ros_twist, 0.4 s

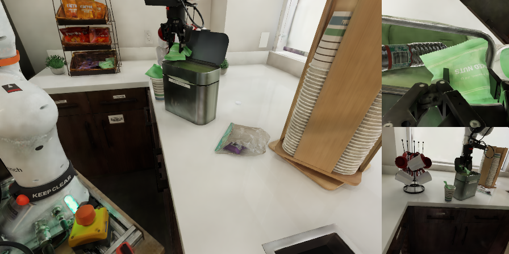R 556 16 259, -5 0 -100, -2 100 0, 51. Camera -64 -502 406, 69 49 -54, 58 -81 2

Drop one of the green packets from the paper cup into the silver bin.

twist: {linear: {x: -0.001, y: -0.031, z: -0.006}, angular: {x: 0.01, y: -0.02, z: -0.06}}
gripper: {position: 0.011}
